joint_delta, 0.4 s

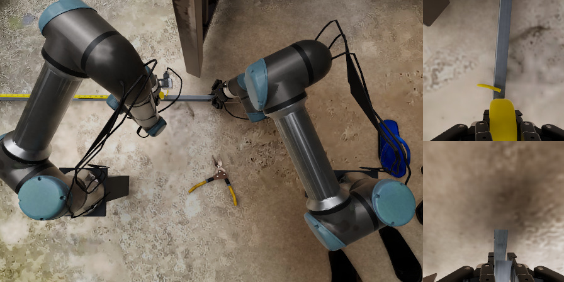R joints 116 -11 100 -193 -64 -61, 410 31 34, 0 49 -87, -100 -1 -1, 20. L joints 48 -27 125 -188 -90 -135, 407 267 91, 0 0 -100, -100 -7 0, 32. Camera 82 4 1352, 10 2 -100, 1 -100 -1

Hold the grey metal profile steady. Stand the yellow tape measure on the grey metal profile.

R500500500500500500480 L502508493499500502469
